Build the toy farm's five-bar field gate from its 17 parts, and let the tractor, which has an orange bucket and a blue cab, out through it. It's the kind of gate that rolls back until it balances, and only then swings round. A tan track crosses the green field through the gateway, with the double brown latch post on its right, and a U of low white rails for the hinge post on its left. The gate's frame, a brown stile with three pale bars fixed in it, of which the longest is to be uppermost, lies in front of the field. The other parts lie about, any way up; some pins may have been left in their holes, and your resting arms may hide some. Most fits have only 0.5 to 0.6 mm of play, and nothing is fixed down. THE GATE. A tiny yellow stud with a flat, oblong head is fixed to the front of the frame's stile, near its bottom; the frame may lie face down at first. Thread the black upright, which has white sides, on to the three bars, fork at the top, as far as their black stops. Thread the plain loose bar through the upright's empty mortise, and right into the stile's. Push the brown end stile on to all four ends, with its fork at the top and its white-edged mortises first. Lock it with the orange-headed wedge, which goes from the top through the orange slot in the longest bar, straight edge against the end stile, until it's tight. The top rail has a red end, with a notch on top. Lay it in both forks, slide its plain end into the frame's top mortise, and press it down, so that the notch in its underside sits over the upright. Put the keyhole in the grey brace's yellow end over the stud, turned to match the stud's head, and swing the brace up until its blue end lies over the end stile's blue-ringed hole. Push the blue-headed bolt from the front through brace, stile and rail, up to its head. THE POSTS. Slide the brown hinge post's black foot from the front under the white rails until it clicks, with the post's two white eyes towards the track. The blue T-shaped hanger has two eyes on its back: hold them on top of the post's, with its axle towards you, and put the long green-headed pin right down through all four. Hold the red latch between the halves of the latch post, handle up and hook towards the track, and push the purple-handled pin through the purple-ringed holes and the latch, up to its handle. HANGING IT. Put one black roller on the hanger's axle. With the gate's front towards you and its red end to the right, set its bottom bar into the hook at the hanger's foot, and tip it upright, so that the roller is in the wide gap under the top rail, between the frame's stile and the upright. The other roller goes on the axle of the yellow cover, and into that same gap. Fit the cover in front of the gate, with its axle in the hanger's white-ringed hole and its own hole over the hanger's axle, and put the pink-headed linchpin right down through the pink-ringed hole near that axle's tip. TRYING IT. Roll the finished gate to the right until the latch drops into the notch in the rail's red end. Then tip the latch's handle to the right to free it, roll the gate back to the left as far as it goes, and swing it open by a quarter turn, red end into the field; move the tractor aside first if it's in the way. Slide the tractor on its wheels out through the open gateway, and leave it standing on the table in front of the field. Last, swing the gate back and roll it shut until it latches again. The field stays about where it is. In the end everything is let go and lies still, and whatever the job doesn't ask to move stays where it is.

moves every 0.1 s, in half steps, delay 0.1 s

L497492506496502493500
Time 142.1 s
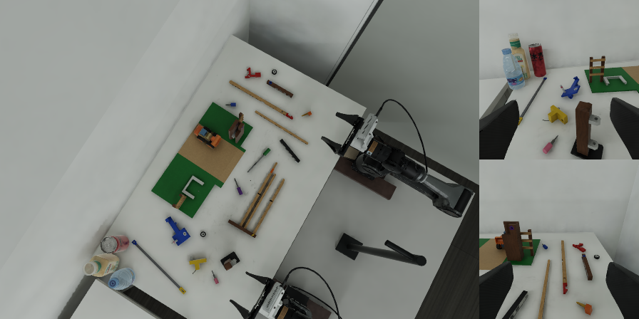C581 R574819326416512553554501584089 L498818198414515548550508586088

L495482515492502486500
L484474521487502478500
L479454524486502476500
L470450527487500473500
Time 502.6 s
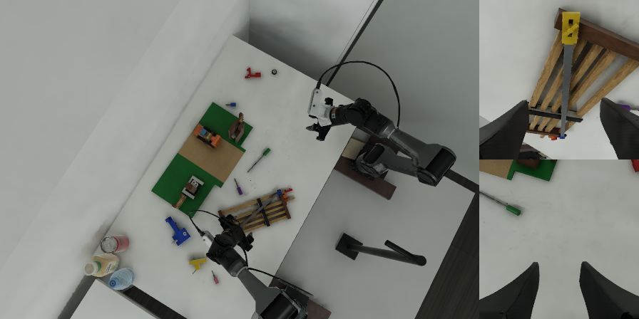C581 R559827331455589510524501597038 L502851243531591529431500572068

R427494522496476514500 L526498513517488481500
R417494525497472515500 L525498515520484479500
R413494530498474517500 L522498517521482481500
R413496530499474519500 L517498518522480482500
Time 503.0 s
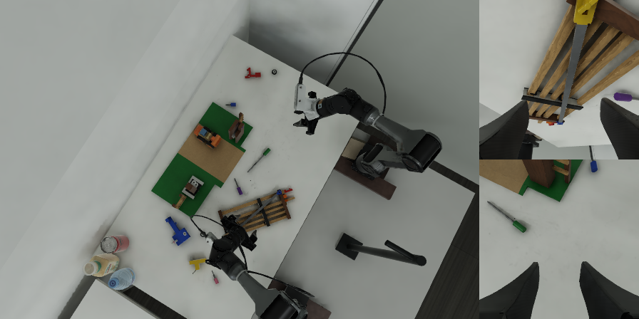C581 R547828335450587501509504599038 L506851245537585538427501568069

R414498532499474522500 L516496519520480483500
R439492519498482517500 L511498514515484486500
R440494521499484519500 L507498512513486487500
R436496526501484521500 L506498510513484487500
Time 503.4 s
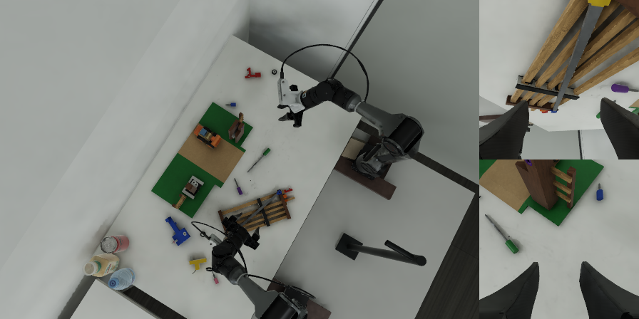C581 R535831340445584493495505600038 L508850247539578549422500562069

R426500532500480523500 L507498512513482487500
R445490521501486521500 L506498510510486489500
R445490521502488522500 L505498509508488490500
R443494525503486524500 L504498507508488490500
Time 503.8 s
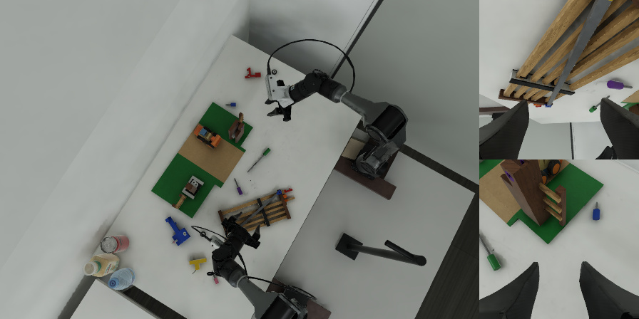C581 R525836346441580488486504599038 L508850249538575555418499557069

R430498532502484527500 L506498506510488489500
R449488520502488522500 L506498506508490490500
R449488520502490522500 L506500506505494492500
R447490524504490526500 L505500504503496494500
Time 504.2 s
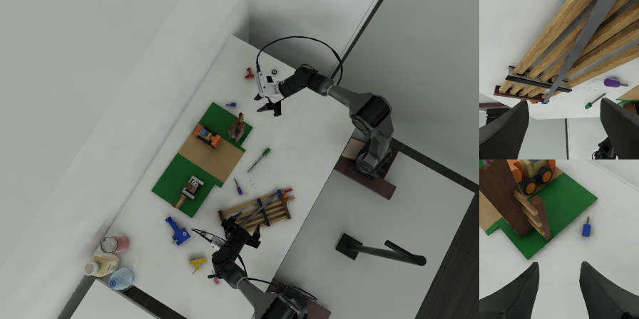C581 R516843352436576486478500598038 L508850249537572558416499554069

R438496529505488527500 L506500503503496494500
R453482518503492524500 L506500503503496494500
R456476512503492524500 L505500501501496495500
R460472507502492522500 L505500501
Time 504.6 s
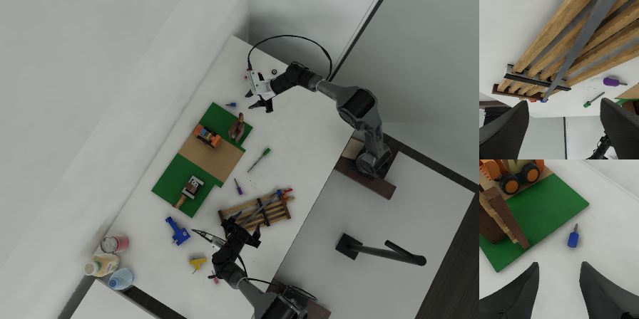C581 R508851357432572485474496596038 L508849250537571560415500553069

R458470504502490522500 L504502500
R462466502502492522500
R469456495501492521500
R471450489499494519500
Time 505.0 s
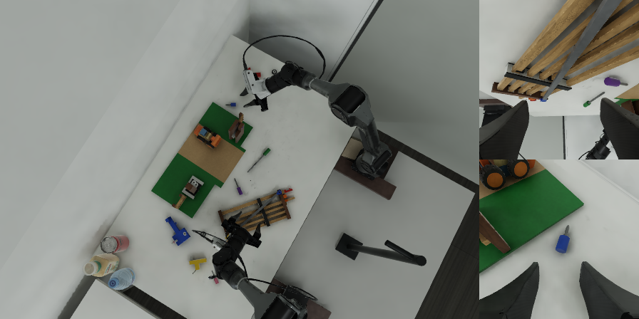C581 R503857360430570485472493596038 L508850250537571560415500552069

R472446484498494517500
R472444480497496515500
R472442480497496515500
R471442478497494515500
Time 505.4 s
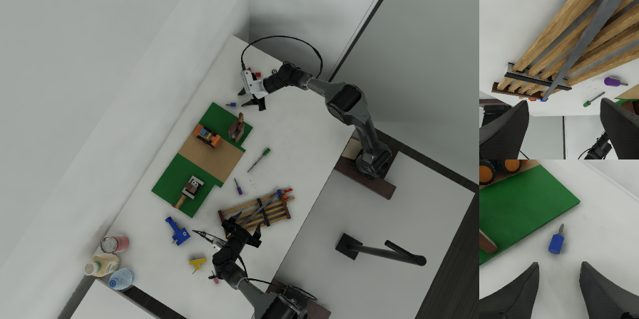C581 R501860361429569485472491596038 L508850250537571560415500552069

R472440480496494516500
R476438479496496516500
R481434479496496516500
R484430481497496515500
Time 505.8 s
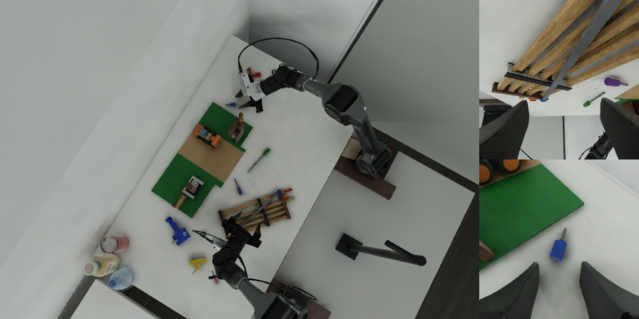C581 R499861360429569485471492595038 L508850250537571560415500552069

R484430481497494515500
R486430480497494515500
R486430480496494516500
R489434481497494515500
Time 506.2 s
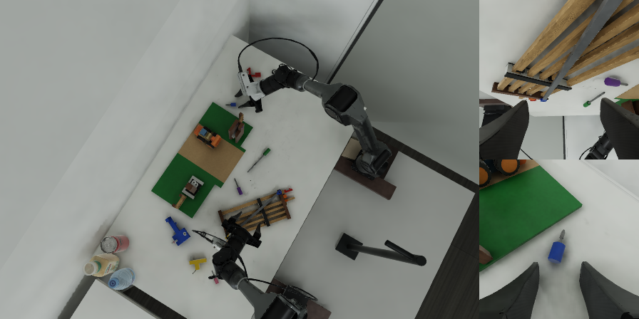C581 R499861361429569485472491596038 L508850250537571560415500552069

R493450483497494511500
R497472488499496505500
R500492493
hold
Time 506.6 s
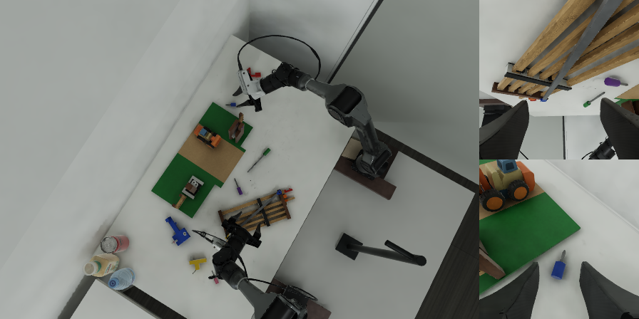C581 R497853359425564483470490595038 L508850250537571560415501552069

hold
hold
R496514500497504499500
R491526501496506498500
R492524502
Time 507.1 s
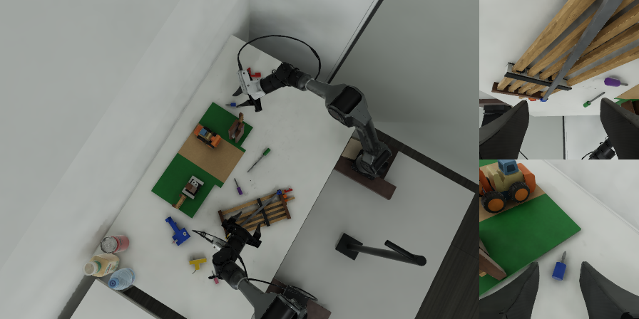C581 R497853359425564483470490595038 L508850250537571560415501552069

R491532505
R490532506
R489530509
R488522512
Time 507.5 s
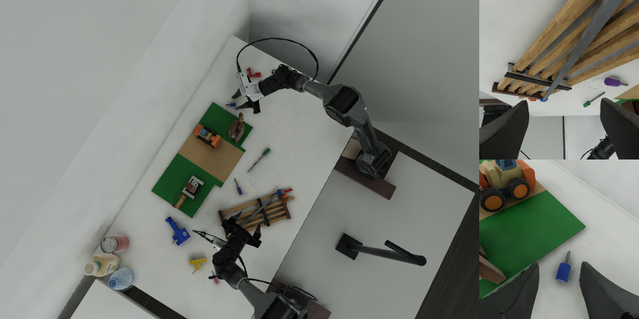C581 R496856357425564482471493596038 L508850250537571560415501552069

R488518512
R486518511
R486520511
R487518510
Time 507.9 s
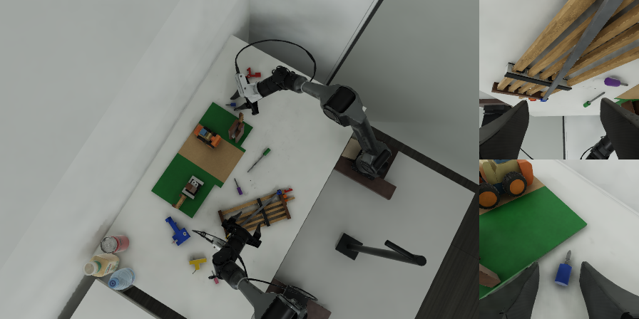C581 R494859357425564482472494596038 L508850250537571560415501552069

R492512510
R493508509
R494504510
R494504510
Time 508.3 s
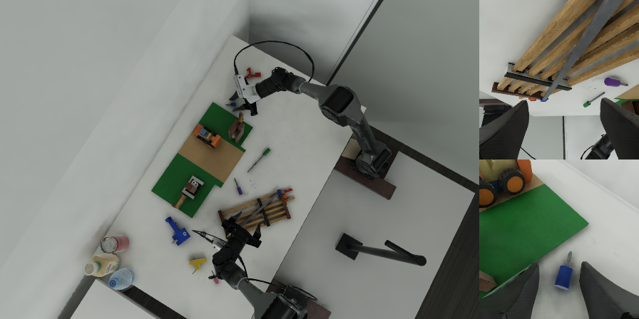C581 R493861357425564482472494596038 L508850250537571560415501552069

R497504511503504501462
R497504511503504501462
R498504508503502501478
R500508504502500499492
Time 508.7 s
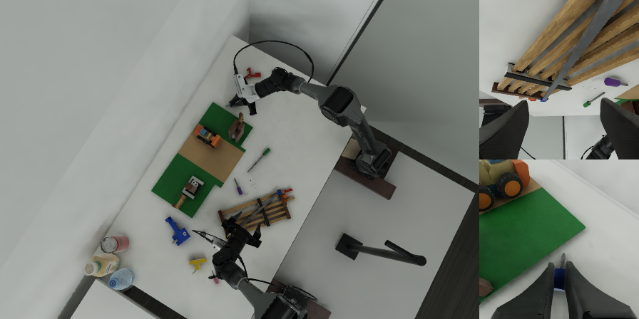C581 R492860358424563484473492596004 L508850250537571560415501552069

R504512502
R504510502
R503510501
R503510501
R504508502
R504508500
R504508500
R504508500
R504508500
R503506501
R503506501
R503506501
R503506501
R503506501
R503506501
R503504501
R503504501
R503504501
R503504501
R503504501
R503504501
R503504501
R503504501
R503504501
hold
R511492503499502498538
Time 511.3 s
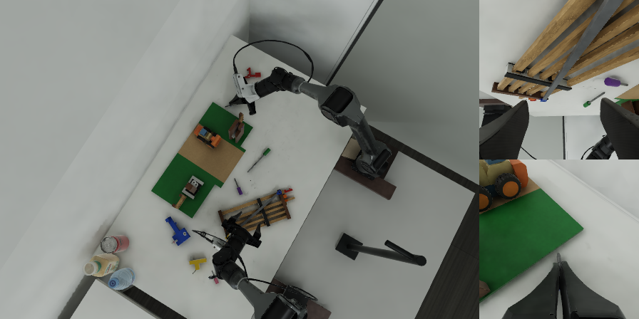C581 R492860358424563484472491596000 L508850250537571560415501552069

R522480506496502498538
R528468509499502498527
R528458516500504500507
R524450514
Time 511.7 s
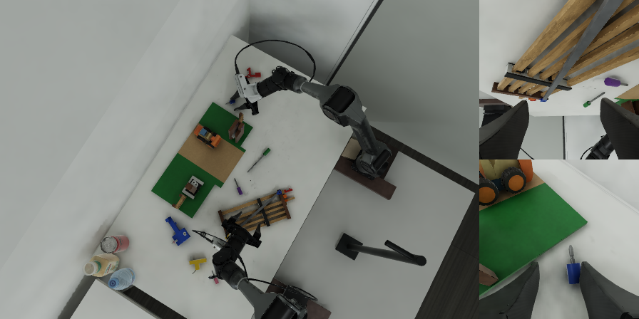C581 R496860358427566483471493596038 L508850250537571560415501552069

R512434505501502509500
R494424501503500512500
R485426497502498515500
R481436495501498513500
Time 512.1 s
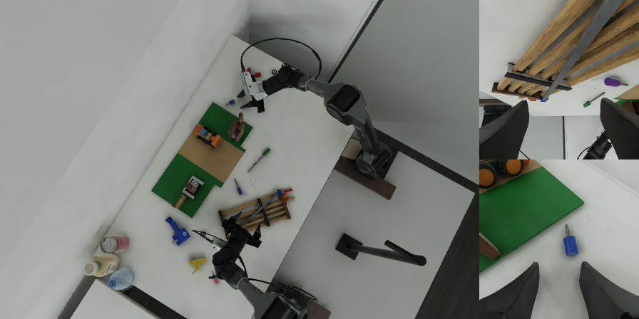C581 R501861360429568484473494596038 L508850250537571560415501552069

R481438495501498513500
R481438495501498513500
R480438493502498515500
R481446495501498513500
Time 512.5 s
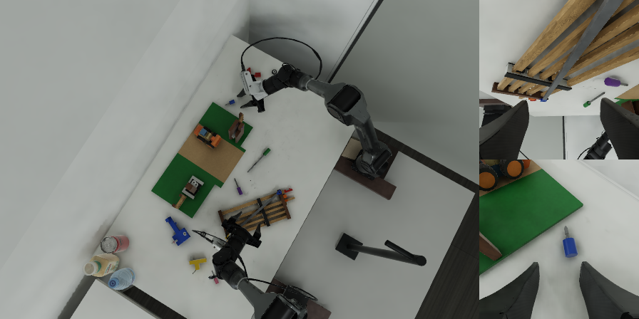C581 R501858360428568484473494596038 L508850250537571560415501552069

R485462495499498510500
R489480497
R495492499
R497498499
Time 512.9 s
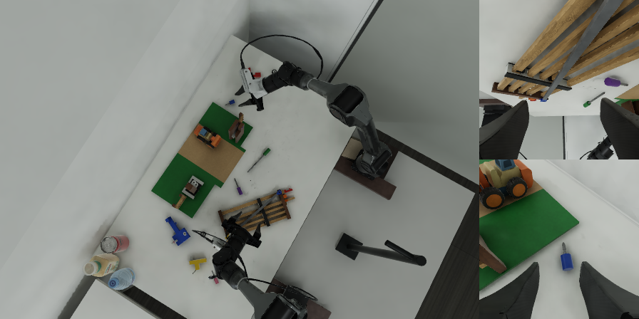C581 R499853360425564484472492596038 L508850250537571560415501552069

hold
hold
hold
R498494504499494498500
R497486506499490498500
